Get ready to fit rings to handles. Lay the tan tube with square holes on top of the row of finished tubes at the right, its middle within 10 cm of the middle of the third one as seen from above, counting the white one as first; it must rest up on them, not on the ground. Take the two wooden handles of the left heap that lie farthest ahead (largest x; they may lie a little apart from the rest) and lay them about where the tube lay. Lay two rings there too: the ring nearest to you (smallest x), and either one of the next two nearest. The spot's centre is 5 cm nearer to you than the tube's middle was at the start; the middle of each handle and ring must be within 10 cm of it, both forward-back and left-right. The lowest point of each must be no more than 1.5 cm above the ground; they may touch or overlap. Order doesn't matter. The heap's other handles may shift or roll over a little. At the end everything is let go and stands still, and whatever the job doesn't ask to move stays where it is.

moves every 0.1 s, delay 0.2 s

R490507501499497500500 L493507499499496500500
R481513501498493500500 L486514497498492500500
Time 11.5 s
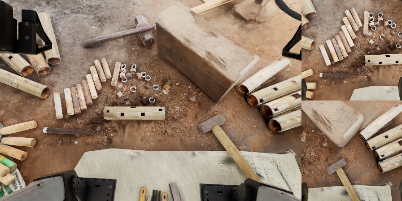C564 R576560307505589546600497494098 L436559312499587548600502497098

R471520502497490500500 L477522495496487500500
R467521501497488500500 L472524493496483500500
R466522501497487500485 L471523492497481500460
R466522501497487499485 L471523492497479500460
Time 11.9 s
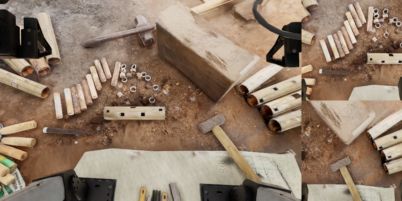C564 R569565308500590543600498503098 L432565311497590544600501505098

R466522501496487499493 L470523491497478500475
R466522500496486499500 L469524491496477500492
R467523501496486499500 L469524491496477499500
R467525502495485498500 L470525492496476499500
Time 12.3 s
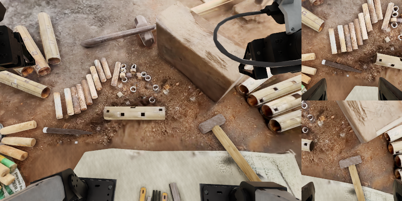C564 R556572308493592538598499520084 L424573310489592538597501525053

R466527502494484497500 L470527492495476498500
R466528503494483497500 L470529492494476497500
R466528502495482497500 L470529492494476497500
R467527502495481496500 L471528493495476497500
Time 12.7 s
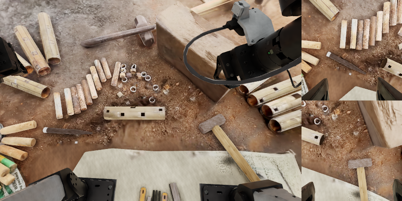C564 R544579309488594532593499537084 L415581308483594531589501546052

R466528501495480496500 L472527492495475497500
R466528502495480496500 L472527492496475497500
R466528501495480495500 L472527492496475496500
R466528501495480495500 L472528491496475496500
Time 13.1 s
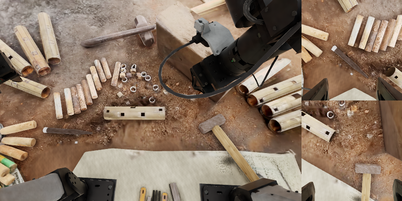C564 R533588310485596525584499554084 L407590307481596521575501566052

R466528501495479495500 L473528491496475496500
R466527502496479495500 L474529491496476496500
R465525503497479495500 L474529491496476495500
R464522505499479496500 L474529491496476495500
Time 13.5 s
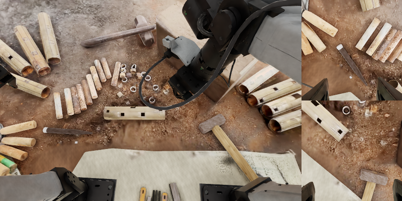C564 R521597310486598515571500570084 L398598305481597512557500582052

R464521507500479496500 L474529492497475495500
R464521508500479496500 L474527493498475496500
R464522507500479496500 L474527494499475496500
R464523507500480496500 L473526495500475496500
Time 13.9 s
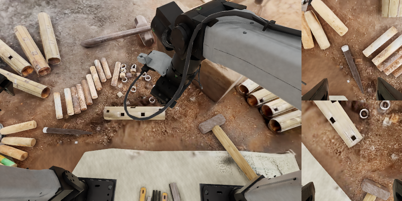C564 R510606309488599507555501583084 L391608303486599504536502593052

R465524506500480496500 L473526496501476496500
R465525507500480496500 L473526498502476496500
R466527506500480496500 L473525500502477496500
R467528507501481496500 L474526500502477496500
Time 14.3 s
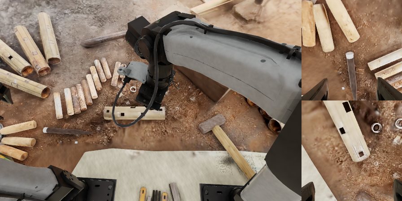C564 R499615310493600502538501592084 L383618300492600498512503599052

R469529506501481496500 L475528501503478496500
R471529506501482496500 L477527500503479497500
R479520505501486498500 L483518501503484498500
R483519504501488498500 L486516502503486498500
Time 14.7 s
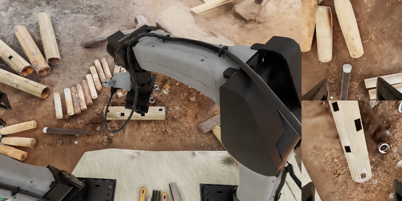C564 R490625311497600500521501598084 L376629300498600496490504599052

R485518505502490499500 L486514504504488499500
R484519505502490499500 L486516503503488499500
R487518502500491498500 L489514501502490499500
R489516502501493499500 L490511502502493500500
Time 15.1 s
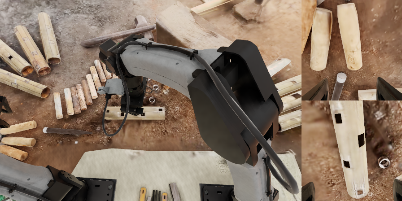C564 R485632312499600500511500599084 L373635299501600497477503597052

R491513503501494500500 L491509503502495500500
R493512502501495500500 L492508502502496500500
R495513500500496499500 L493509501501497500500
R495514500500496499500 L493508501501497501500
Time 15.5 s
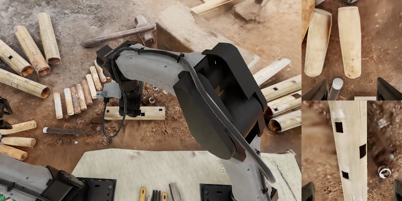C564 R483636312500600500506500600084 L372639300502600498472503596052

R495514499500496499500 L494509500
R495512499500496499500 L495508499
R497510499500497499500 L497507498
R497508499 L498506497
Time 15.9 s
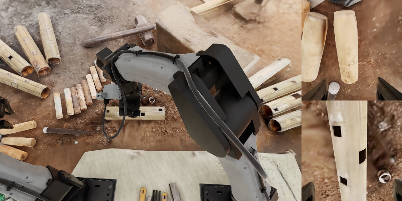C564 R482638313500600500505500600084 L371640300501600499470501596052

R497507499 L497505497
R498507499 L498505497
R498507499 L499504498
R498505499 L499503499
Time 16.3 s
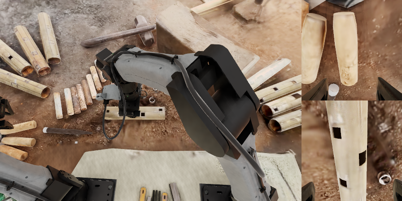C564 R482639313500600500504500600084 L370641300501600499470501595052

R498502500
R498500501
hold
hold
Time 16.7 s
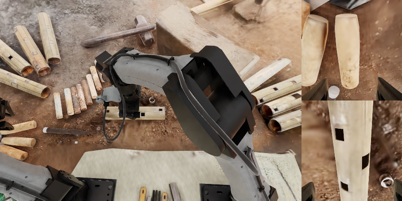C564 R481641312501600500502500600084 L370642300502600499469502595052

hold
hold
hold
hold
hold
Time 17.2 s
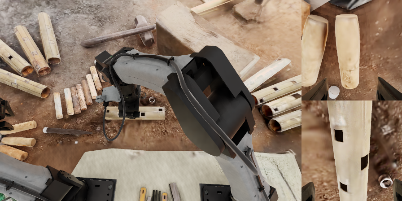C564 R481641313501600500502500600084 L370642300502600499469502595051

R503512497 L506511498
R506523496 L510519497
R511526491 L515521493
R514527488496500496500 L513521495499500497500
R511524491497500497500 L509519498
R510522492498500497500 L508518498
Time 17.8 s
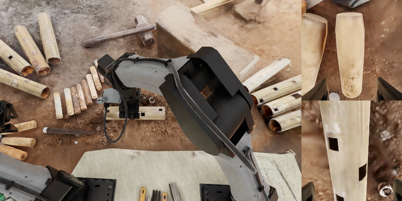C564 R480645313499600502502498600084 L371647299500600500468500595051

R510520492497500497500 L508515497
R510517492497500497500 L507512498
R509515493498500498500 L506510499
R508513494498500498500 L504509500
